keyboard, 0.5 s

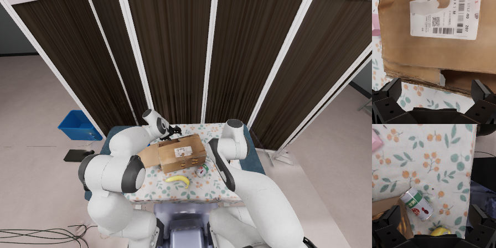R 213 827 432, 0 100 -1, 4 -1 -100, 85. L -91 899 652, 45 89 10, -86 47 -21, 85. Camera 1141, -1 76 66, 100 2 0

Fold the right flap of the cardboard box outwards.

L> d17 f6 w7 i1 l4
